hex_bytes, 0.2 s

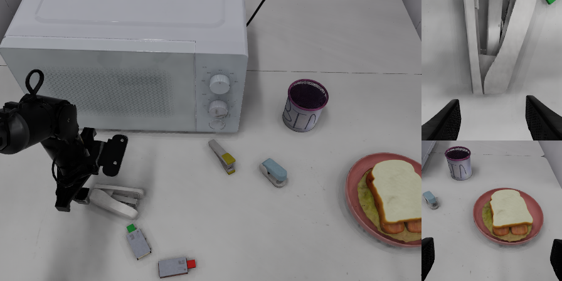R 332 455 102, 6 52 85, 100 -3 -5, 100. L -226 648 330, 0 100 1, -11 1 -99, 57. Camera 708, 2 83 56, 100 -2 0

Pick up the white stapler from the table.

8008008008008008000007FB7F584D7EC8367F36B9
